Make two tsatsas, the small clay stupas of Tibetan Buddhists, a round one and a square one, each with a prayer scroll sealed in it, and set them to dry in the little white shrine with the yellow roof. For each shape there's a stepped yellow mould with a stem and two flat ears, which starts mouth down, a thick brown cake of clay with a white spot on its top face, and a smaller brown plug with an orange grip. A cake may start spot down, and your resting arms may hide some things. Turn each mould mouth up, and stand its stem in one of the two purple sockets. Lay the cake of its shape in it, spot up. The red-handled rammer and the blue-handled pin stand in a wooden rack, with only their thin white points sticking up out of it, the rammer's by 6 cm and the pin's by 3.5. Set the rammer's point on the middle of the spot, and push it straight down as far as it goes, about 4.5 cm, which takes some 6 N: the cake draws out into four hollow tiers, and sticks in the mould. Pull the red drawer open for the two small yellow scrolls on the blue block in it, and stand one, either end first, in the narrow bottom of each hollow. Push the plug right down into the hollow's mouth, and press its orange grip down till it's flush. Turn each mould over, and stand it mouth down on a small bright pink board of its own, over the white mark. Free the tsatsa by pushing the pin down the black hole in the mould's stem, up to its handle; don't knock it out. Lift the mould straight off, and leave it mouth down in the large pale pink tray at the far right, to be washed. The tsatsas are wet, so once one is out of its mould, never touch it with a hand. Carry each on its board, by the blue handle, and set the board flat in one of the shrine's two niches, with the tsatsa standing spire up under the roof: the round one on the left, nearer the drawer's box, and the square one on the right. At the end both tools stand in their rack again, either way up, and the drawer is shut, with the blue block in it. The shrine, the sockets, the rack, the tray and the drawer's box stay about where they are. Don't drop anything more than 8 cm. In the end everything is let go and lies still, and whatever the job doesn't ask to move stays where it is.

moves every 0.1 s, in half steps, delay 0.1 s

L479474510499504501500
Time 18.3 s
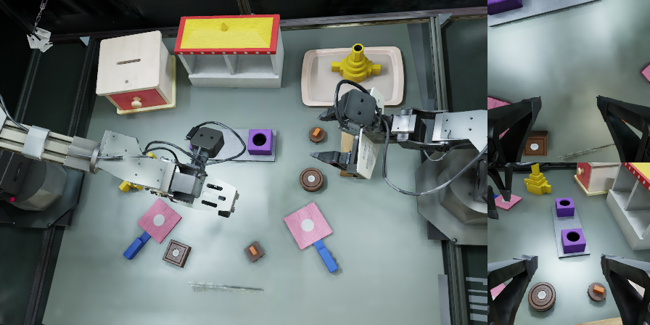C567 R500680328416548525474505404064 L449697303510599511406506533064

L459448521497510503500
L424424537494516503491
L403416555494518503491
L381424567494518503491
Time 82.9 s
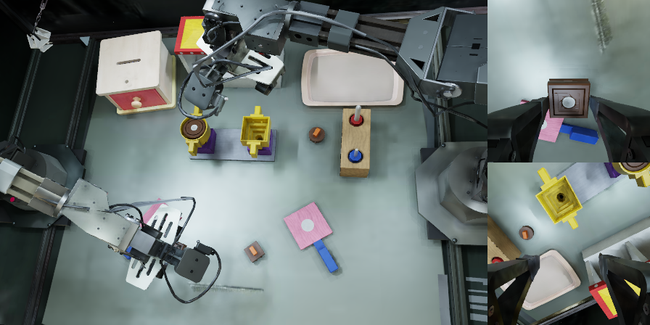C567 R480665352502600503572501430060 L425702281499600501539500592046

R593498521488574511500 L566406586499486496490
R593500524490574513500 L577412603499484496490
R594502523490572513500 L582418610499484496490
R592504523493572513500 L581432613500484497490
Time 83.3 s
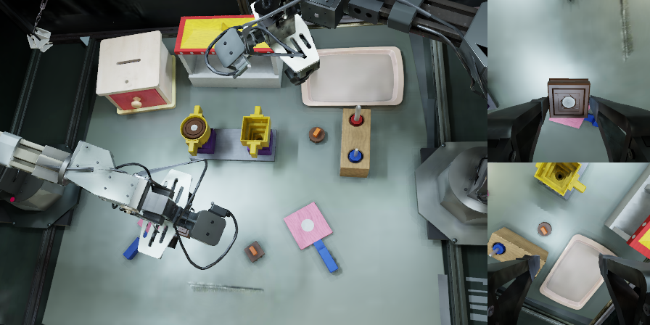C567 R497663355493600499534502406060 L438689296500600500532500595046

R592506523493574513500 L581444613501484499490
R589508523496574513500 L583452615501486499490
R590506524497574514500 L583456617500486500490
R589508526500572514500 L584462619499484499490
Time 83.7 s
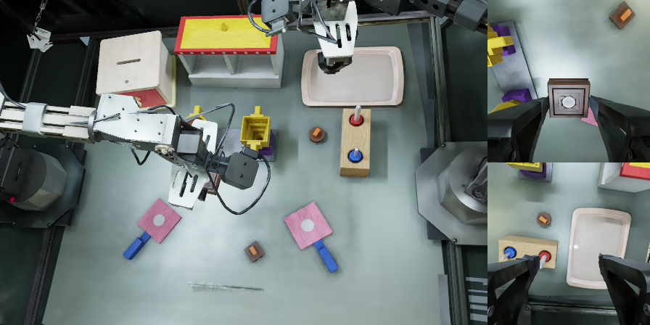C567 R513662358484599504489502401060 L453681314499600501525500597046

R589510526500572514500 L584466622500482497490
R586512526501574513500 L581480616500482497490
R586514526501574513500 L579490613500482497490
R583514525503574511500 L548516576500488497490
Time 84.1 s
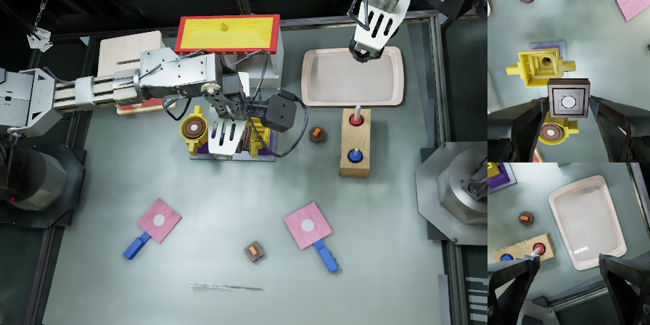C567 R529661362478596516447502415060 L468679333499600501515500599046

R584514527504574510500 L521536539500494497490
R583514528507572507500 L507524513
R583514528507572507500 L499512501
R576516527508572506500 L496498501
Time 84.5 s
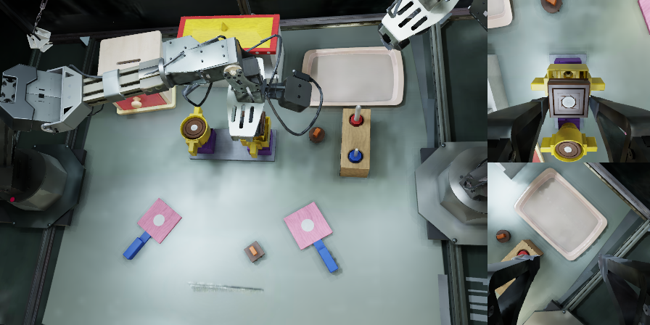C567 R544660365481593531415500447060 L471684339500600501512499599046

R573516527510574504500 L496496501
R556516524507562502500 L496494501
R542518518504550499500 L496494501
R525518515500528497500 L497492500
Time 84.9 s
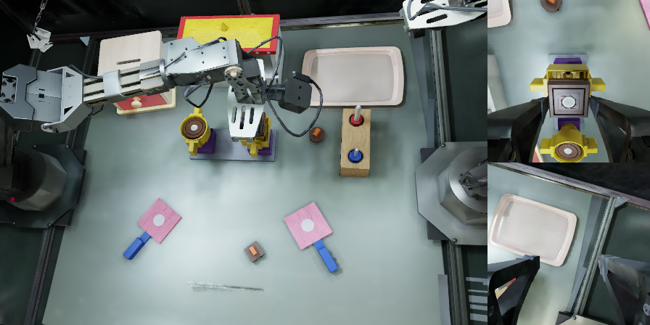C567 R554660368492590543401499485060 L471685338499600500512500599046

R511516512497512497500 L499492501
R501516510494504497500 L499490501
R500516508494502497500 L499490501
R500516508 L500488500
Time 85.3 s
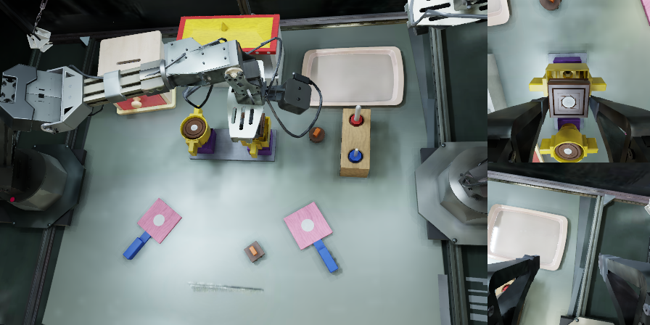C567 R555660368495589545401499490060 L470685338499600500512500599046

R500518508494500497500 L500492500
R500514506 L500496503
R500508506
R500504503
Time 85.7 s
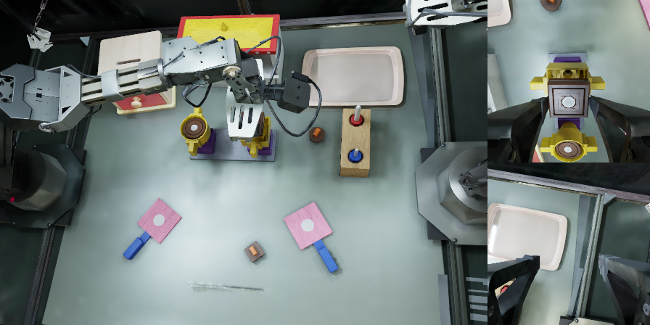C567 R555662369496590543401500490060 L470684338500600501512500599046

hold
hold
hold
L501500501500500503490
L506502503
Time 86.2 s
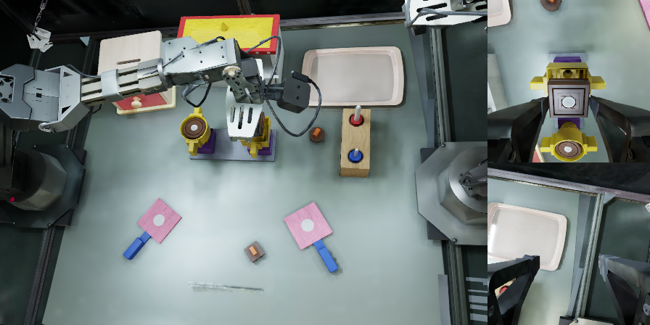C567 R555662369496590543401500490060 L470684338499600500512500599046

L507512504
L504528501
L503532503
L500534503
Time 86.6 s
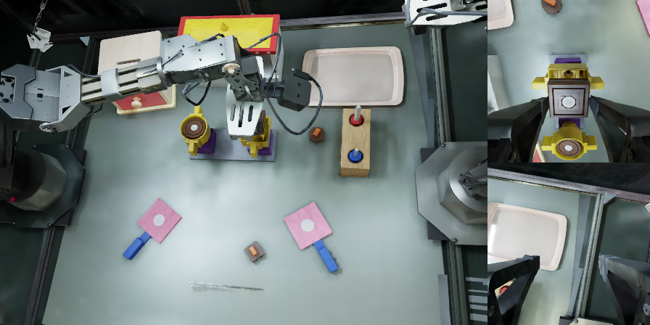C567 R555662369496590543401500490060 L471683339501600501512499599046

L496536501500500506490
L497536503500500506490
L497534503500500506490
L496532501
